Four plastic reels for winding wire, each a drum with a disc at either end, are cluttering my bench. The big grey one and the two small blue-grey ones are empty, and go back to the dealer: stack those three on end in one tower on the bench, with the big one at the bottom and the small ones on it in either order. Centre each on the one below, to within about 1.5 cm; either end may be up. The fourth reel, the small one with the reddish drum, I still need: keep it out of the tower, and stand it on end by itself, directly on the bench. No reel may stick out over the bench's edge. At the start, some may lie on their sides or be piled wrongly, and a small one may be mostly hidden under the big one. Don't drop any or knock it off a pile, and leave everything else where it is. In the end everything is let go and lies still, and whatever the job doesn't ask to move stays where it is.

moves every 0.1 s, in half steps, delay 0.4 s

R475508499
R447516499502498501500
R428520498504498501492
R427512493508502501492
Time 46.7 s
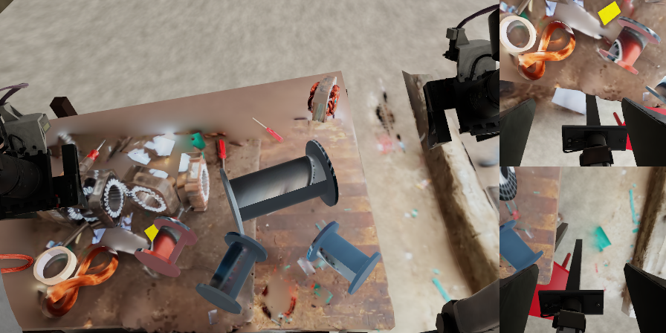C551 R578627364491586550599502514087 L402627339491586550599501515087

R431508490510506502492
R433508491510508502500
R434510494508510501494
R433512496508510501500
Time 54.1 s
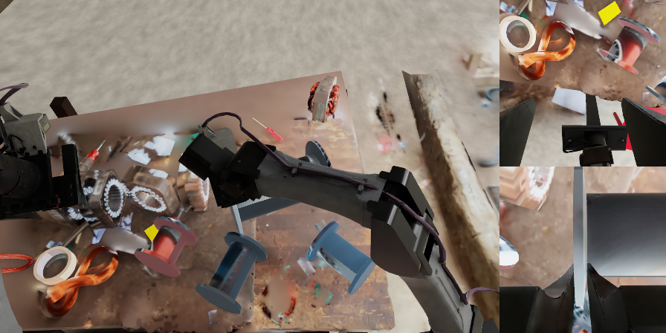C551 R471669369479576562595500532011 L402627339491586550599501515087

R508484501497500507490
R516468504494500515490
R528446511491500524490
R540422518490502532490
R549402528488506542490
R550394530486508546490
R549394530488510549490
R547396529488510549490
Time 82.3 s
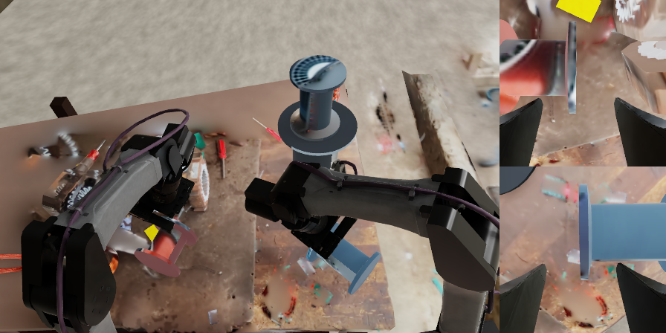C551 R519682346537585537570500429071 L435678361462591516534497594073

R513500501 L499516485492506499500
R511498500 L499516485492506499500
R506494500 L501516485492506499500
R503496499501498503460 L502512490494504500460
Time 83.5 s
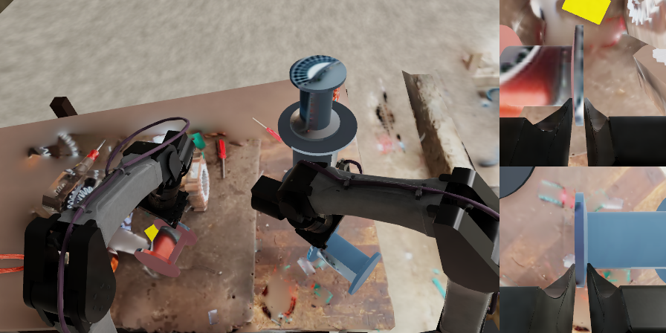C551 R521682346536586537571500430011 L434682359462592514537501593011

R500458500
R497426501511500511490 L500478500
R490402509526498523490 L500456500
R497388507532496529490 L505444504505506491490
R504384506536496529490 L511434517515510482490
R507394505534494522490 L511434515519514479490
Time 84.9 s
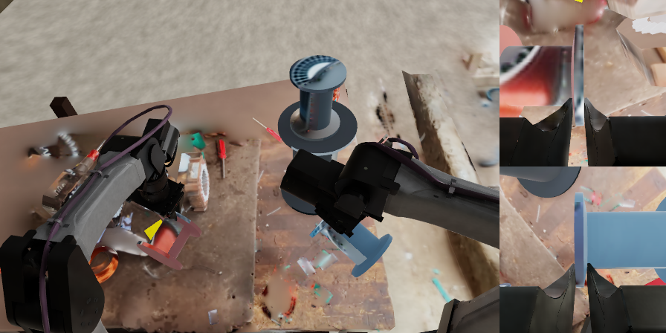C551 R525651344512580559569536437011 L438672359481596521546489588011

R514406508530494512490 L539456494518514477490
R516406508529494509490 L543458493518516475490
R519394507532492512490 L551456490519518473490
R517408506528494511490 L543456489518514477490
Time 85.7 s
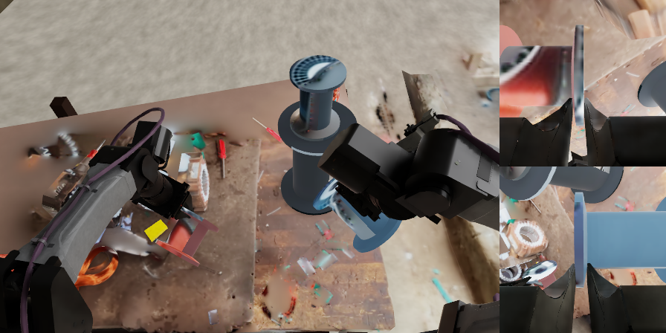C551 R529628343498567574565557450011 L447669358504595531552471581011

R518408514528498511490 L560460484516518474490
R518404515527498513490 L563460486519520473490
R521390519530498516490 L571458482520522469490
R523410513525500512490 L558458482516518474490
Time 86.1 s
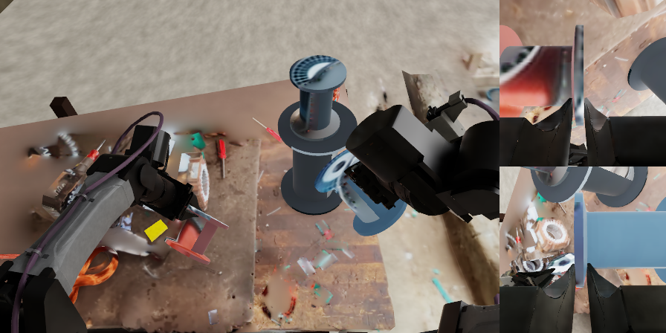C551 R530618344490559580562566458011 L452668358514592536552463577011

R522410515524498511490 L561458481515518473490
R518408520523498513490 L565458482517520472490
R515396523525496518490 L572458481519522469490
R508420514519494512490 L559458480515518473490
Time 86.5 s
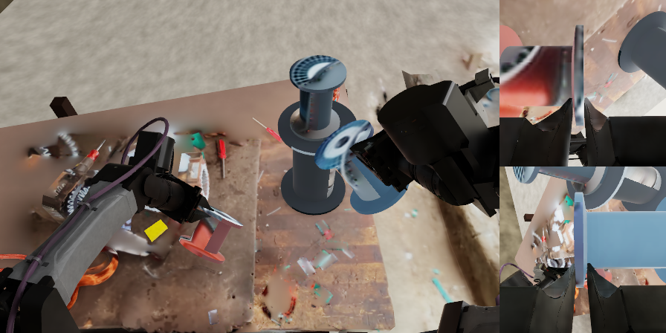C551 R532604345484547587557576469011 L460668357527588540553452570011

R502424516517492511490 L560458478513518473490
R500418523518492515490 L566456480513518471490
R498404533521492519490 L573456479515522467490
R494426521516490515490 L561458476511518472490
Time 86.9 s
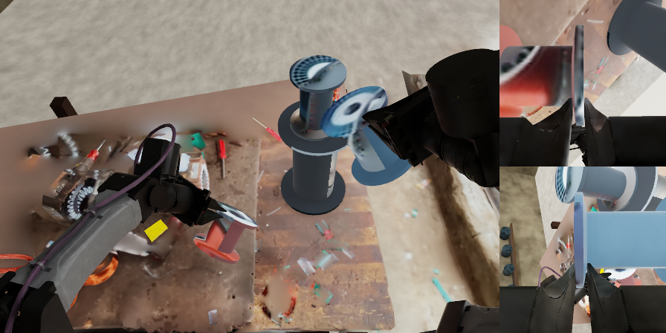C551 R535593349482537591550583476011 L467668357537583542554444563011

R487430527516488515490 L561458474511518472490
R484428537514488518490 L567460477512520468490
R485418545517490522490 L574460475513522466490
R478424552517490524490 L583464468513528462490
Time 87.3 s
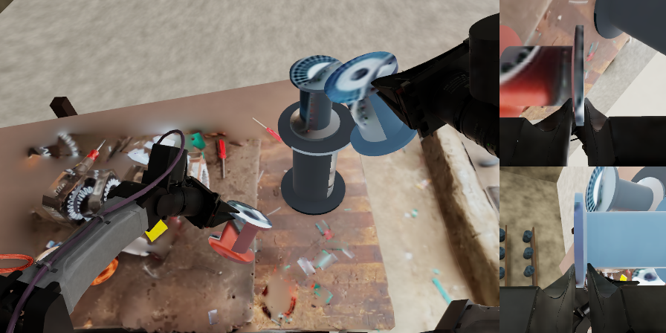C551 R537581354479527594542589484011 L475668356550576542553435555011

R474428556514490525490 L594470463511534459490
R471442564511492528490 L599480461510538459490
R468452567510492530490 L598492457505542459490
R467468569507494531490 L593498454503544460490
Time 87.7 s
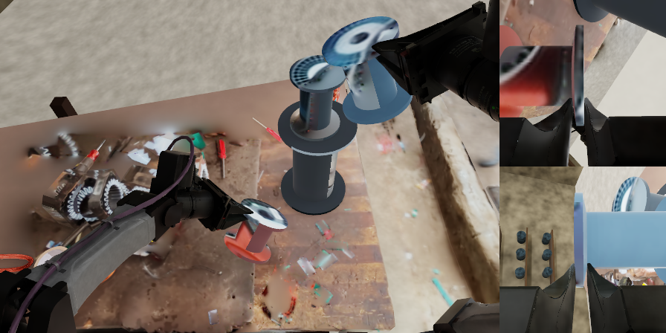C551 R536571363477518596533594490011 L484667355562565543549424544011

R468478567507494533490 L586498454502544462490
R468500565505496532490 L581498452504546463490
R467526564502496529490 L576498452504546463490
R469552552501496526490 L567502453503548465490
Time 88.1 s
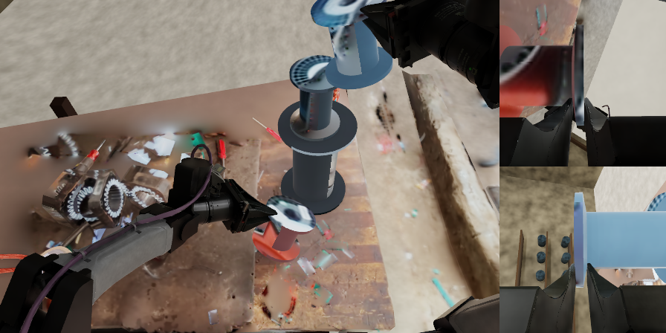C551 R534567374476512596524597494011 L497668354578549538541413528011

R477558538503496525490 L559506452503548465490
R489554511502496518490 L550506455503548465490
R502530490504496512490 L544502459504548467490
R506496479508496512490 L533490465499538476490
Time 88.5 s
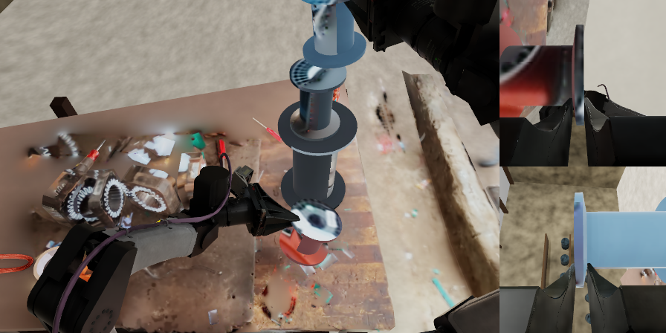C551 R529568386475503597510600499011 L509671352591531525529405514011

R505486482506496507490 L525484473503536475490
R500484489504496506490 L521478480506534472490
R499484491504496506490 L519482484504528478490
R499484491504496506490 L513492484495520490490
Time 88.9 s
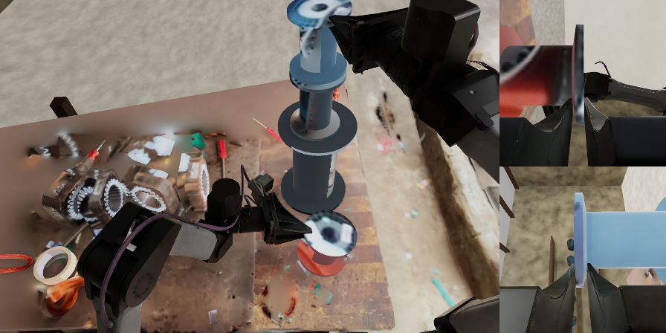C551 R527580390475503597503600498011 L516679347599515507514401505011

R499482491504496506490 L510488487496514494490
R499484491505496504490 L512484492500512494490
R500484494505498504490 L512484496502510494490
R502486494 L512488496502508494490
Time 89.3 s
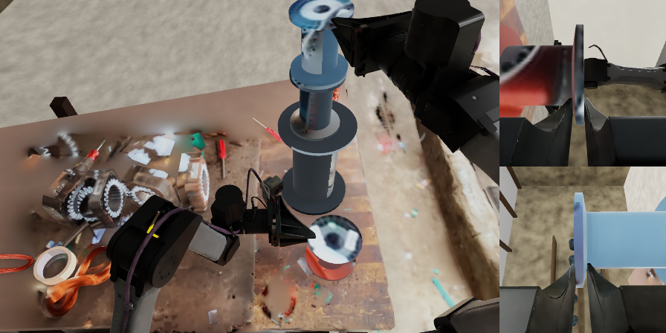C551 R527580390475502597503600498011 L517681346600504498504400500011

R501492496 L512488496502506494490
L513484499502506494490
L513480499502506494490
L513480499501506496490
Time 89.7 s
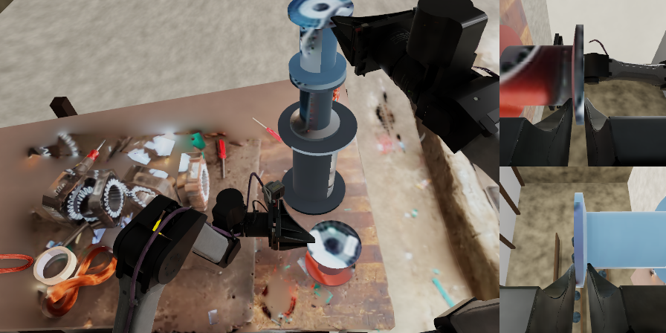C551 R527579389473501596501600500011 L517683345600504495504400502011

L511480498501506496490
L511480498501506496490
L511480498501506496490
L512482496501506496490
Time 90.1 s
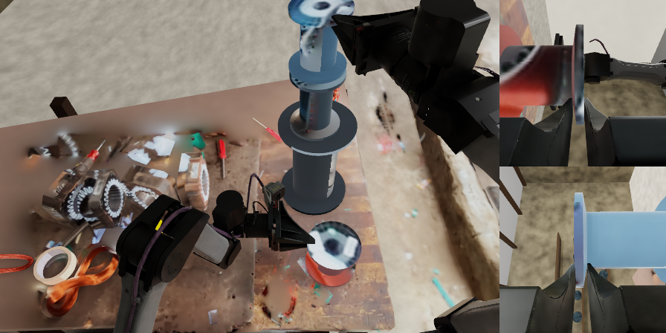C551 R527579389473500596500600500011 L517684345600503495503400501011

L508486495
L503492497
L500494500
L499496502
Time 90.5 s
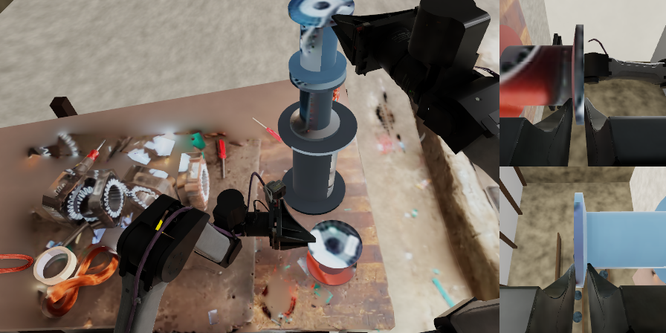C551 R527579389473500596500600500011 L518682345600502493502400501011

L499496502
hold
hold
R501506498 L500506500
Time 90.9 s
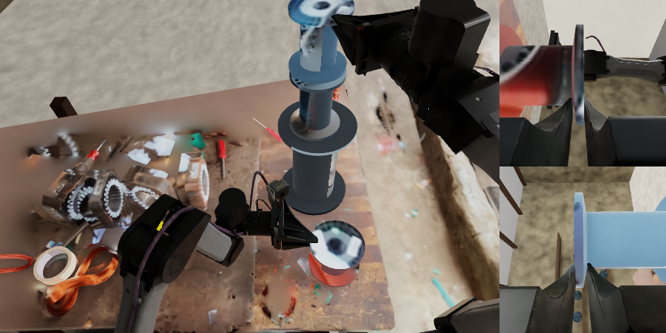C551 R527579389473500596500600500011 L519681345600501492501400501011

R501512496499500497490 L500512500
R501520496 L500520500502498501490
R501526498 L503524499
R500526500 L503522499
R500526500 L503520499504498501490
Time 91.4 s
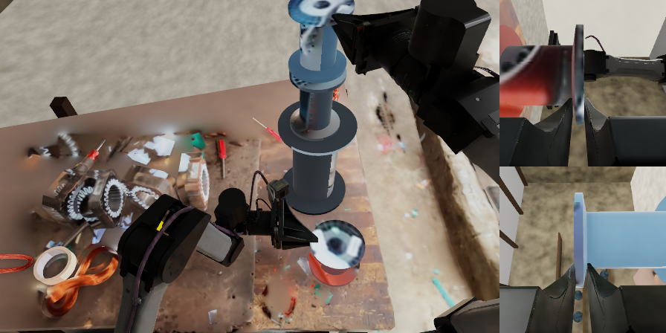C551 R527578389473499596500600501011 L519681345600501492501400500011

R498520499 L502516501
R500514500 L502512501
R499512502 L502510501
R499512502 L502510501
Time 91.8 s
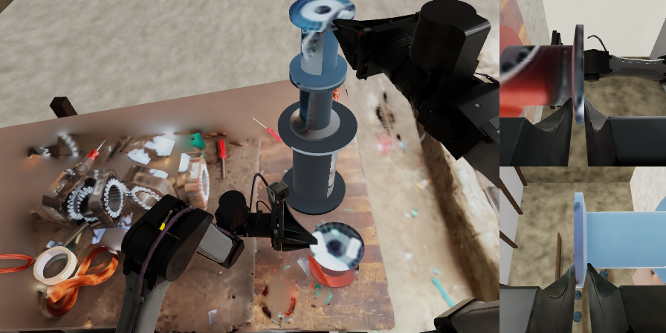C551 R527581388473500596500600500011 L519684344600501492501400501011

R499512502497500497540 L502510501502498501540
R499512502497500497540 L502510501502498501540
R499512502497500497540 L502510501501500503540
R498516506497500497523 L501510498499500502523
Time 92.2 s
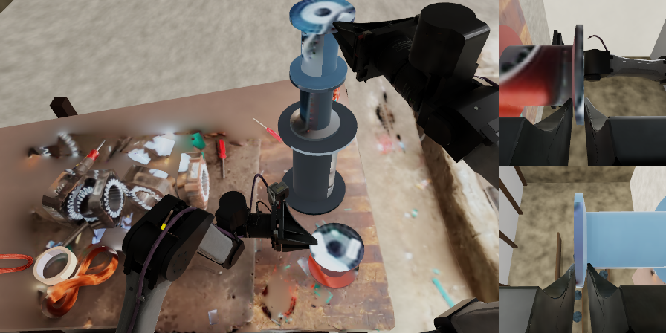C551 R528581388473499596500600501011 L519684344600501492501400500011

R497518507495500496518 L500508500499500502517
R495516507497500497507 L500506500497500501506
R495514507 L498504499
R498512506
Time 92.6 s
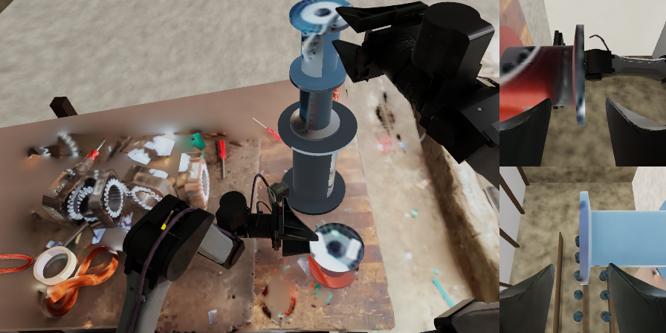C551 R528580387473498596500600502065 L519684344600501491501400499066

R498508506
R502506484 L476500501
R509508465 L454500504
R513502445499498497500 L438498506500498500500
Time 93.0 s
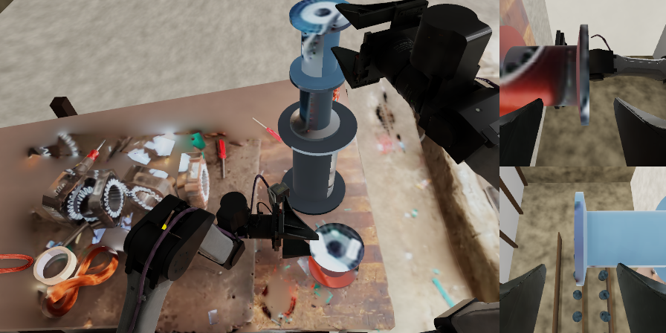C551 R528581388473499596500600501072 L519685344600501491501400499072

R513488434502496501500 L427494512497496501500
R512482442 L438486510
R501490460502496501500 L460472510503498499500
R490500475500496500500 L477460510
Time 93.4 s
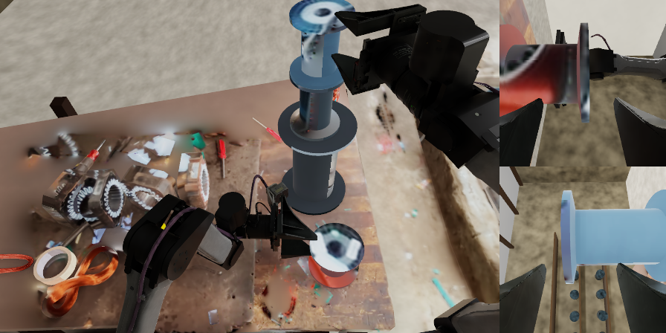C551 R528585385472503596502600498072 L515686345600501492501400499072

R486504482 L482456512505498498500
R487502484500496500500 L483454515508498497500
R493496484 L486454518508496497500
R498494484 L488454519508496497500
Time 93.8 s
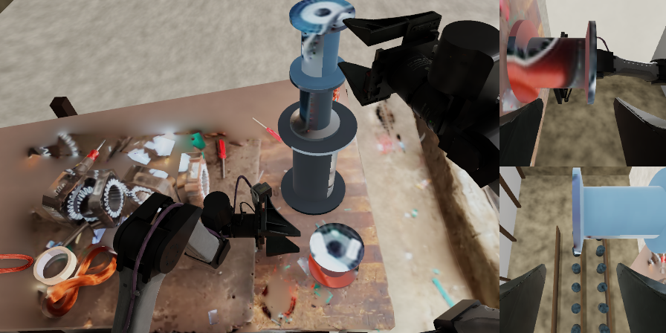C551 R529582377469500595501600500072 L509687348600502495503400502072

R496492483502498501500 L489450522508496497500
R498492484 L489448524510496495500
R497494486 L489450522510496495500
R501494487 L489454517510496495500
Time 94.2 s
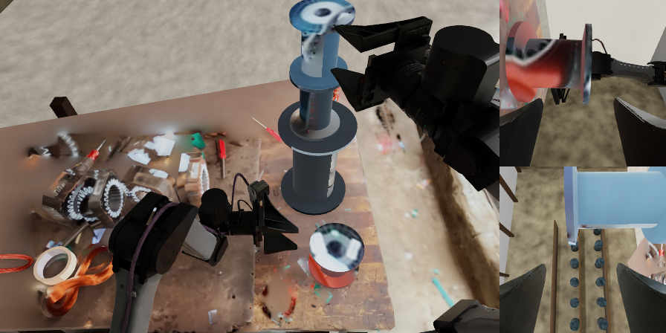C551 R525583375466501594501600499072 L508686349600503496503400504072

R505494491 L490458513510496497500
R508496495 L491460512510498497500
R507496494 L491460512510498495500
R507496494 L491460512510498495500
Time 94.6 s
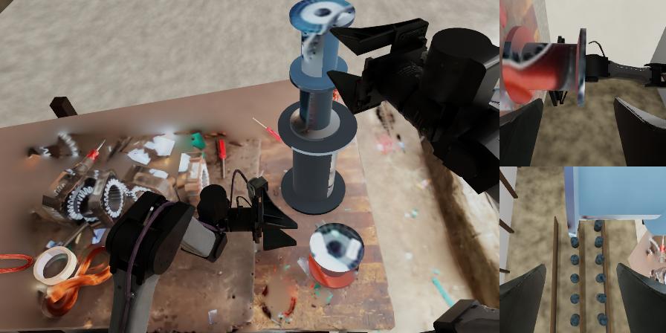C551 R524583374464501593501600500072 L508684351600503497503400503072

R506496496 L491462512510498495500
R503498497 L492466510510498495500
L496480505505500498500
L498492499
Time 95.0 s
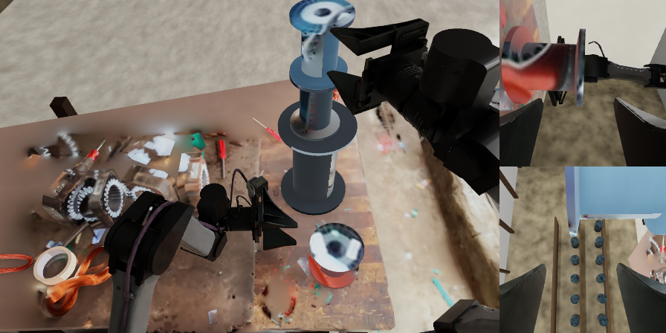C551 R524582373465500594501600500072 L508683351600503498503400503072

hold
hold
hold
hold
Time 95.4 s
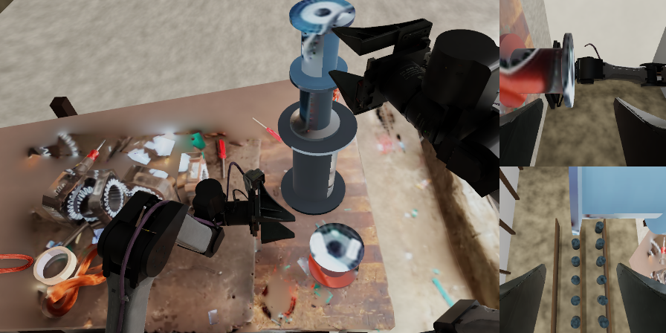C551 R525582373466500594501600500072 L507679353600502499502400499072

hold
hold
hold
hold
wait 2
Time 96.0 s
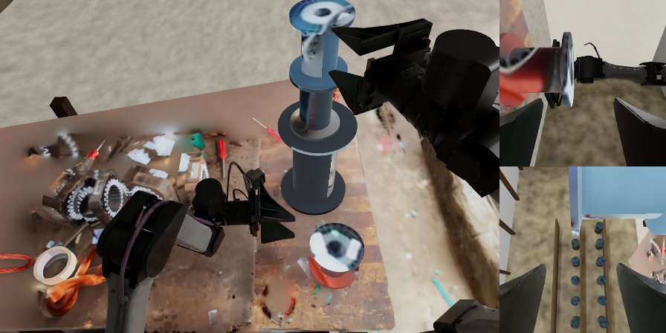C551 R525582373466500594501600500072 L507679353600502498502400499072

hold
hold
hold
hold
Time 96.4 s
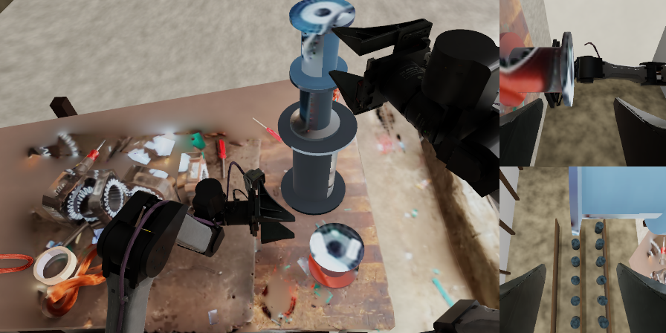C551 R525582373466500594501600500072 L507679353600502498502400499072

done
